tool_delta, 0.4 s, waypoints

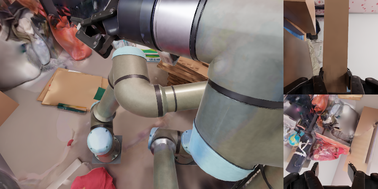R -92 174 268, -76 30 58, -47 35 -81, 60. L 434 521 628, 36 8 93, 0 -100 8, 41. Camera 1202, 1 87 49, 100 -1 0

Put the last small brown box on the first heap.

R500500500500500500501 L465443499500500500460
